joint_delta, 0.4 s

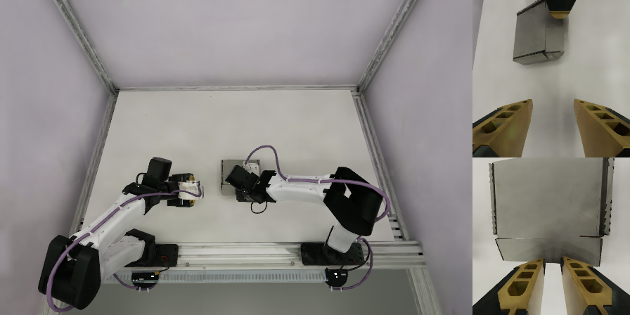R joints 59 97 54 -27 13 57, 211 -24 46, 36 16 -92, 2 -99 -16, 21. L joints -20 58 25 -23 23 69, 209 164 82, 35 -53 -77, -92 -2 -40, 58. Camera -157 11 955, 49 0 -87, -1 -100 0

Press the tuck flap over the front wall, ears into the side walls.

R500497500500500500499 L502501503506520506501
